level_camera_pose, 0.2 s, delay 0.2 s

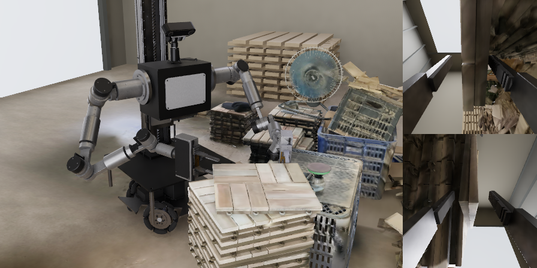R 50 580 1258, 78 0 -63, 0 -100 0, 49. L 293 579 1241, -16 0 -99, 0 100 0, 49. Base. Camera 1153, 0 34 94, 100 0 0
R513645564578500437500400500049 L573645560484500401500600500049 B500500500

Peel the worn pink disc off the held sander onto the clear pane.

R508644570579500438500400499092 L574643566484499401500600499092
